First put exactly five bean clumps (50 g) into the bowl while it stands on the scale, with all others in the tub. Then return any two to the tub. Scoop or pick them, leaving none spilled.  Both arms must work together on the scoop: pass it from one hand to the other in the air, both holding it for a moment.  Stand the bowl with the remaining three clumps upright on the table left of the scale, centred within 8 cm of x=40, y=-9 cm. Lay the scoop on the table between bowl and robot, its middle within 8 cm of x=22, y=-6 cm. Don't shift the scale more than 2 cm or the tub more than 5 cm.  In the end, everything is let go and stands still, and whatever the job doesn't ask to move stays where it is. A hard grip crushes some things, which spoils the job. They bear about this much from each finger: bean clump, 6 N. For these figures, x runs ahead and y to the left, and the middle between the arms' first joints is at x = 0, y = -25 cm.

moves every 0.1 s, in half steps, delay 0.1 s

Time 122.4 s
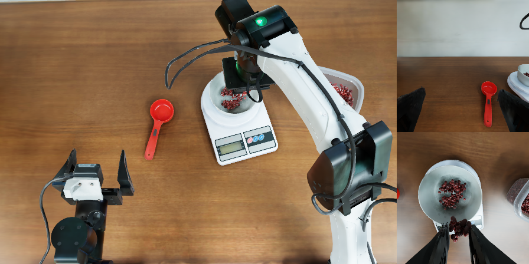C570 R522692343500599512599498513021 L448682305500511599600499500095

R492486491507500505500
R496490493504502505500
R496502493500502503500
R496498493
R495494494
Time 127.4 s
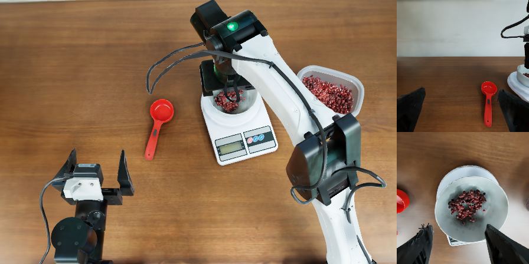C570 R513696346499599512599499512059 L448682305500511599600499500095

R543454492
R518494493497498500500
R500520494496494498500
R500514497
R501504502
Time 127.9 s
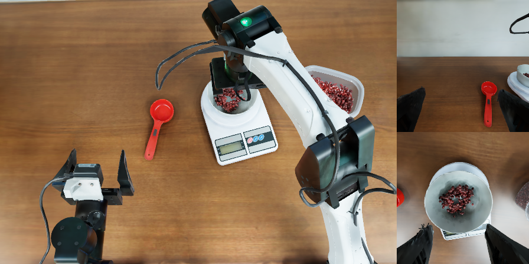C570 R518694345501599511599498512059 L448682305500511599600499500095

hold
hold
hold
hold
hold
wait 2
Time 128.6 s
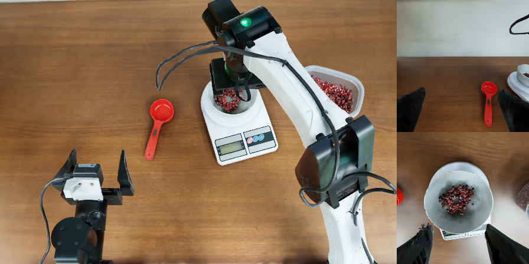C570 R518695345501599511599498513059 L448682305500511599600499500095

hold
hold
R504494505503510503505
R505488506504516505505
R508478509507536512500
R513468512510556518500
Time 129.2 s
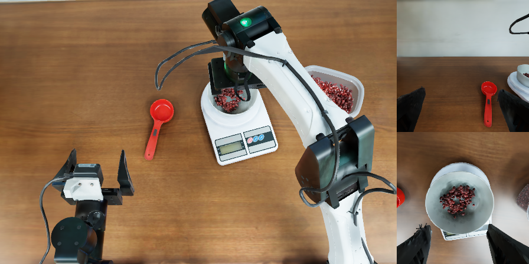C570 R517695345499599511599499511063 L448682305500511599600499500095

R515478511505578522500
R513480510503594526500
R506486508503600526500
R503490503502600527500
R499488498502590524500
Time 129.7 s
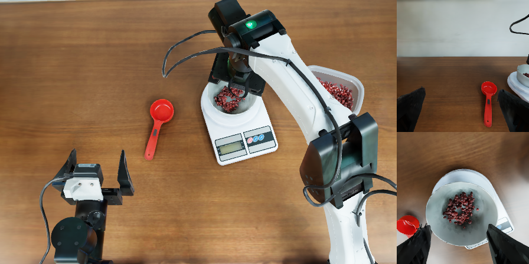C570 R517699349495599514593510466063 L448682305500511599600499500095

R498484494501582523500
R499516493497558513500
R501550492494538505500
R504550489493522501500
R505540491494514500500
